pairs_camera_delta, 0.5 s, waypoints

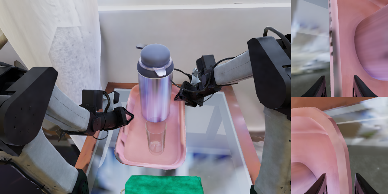R 145 12 737, -46 30 84, 84 45 30, 33. L -69 81 685, 57 3 82, 78 -33 -53, 32. Camera 558, -6 -71 -70

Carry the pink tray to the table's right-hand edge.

R: position x=+6 y=-1 z=+2 rotation rx=-0.5 ry=+1.9 rz=-0.3 grip=-33 | L: position x=-2 y=+1 z=+2 rotation rx=-2.4 ry=-2.3 rz=-0.8 grip=-32
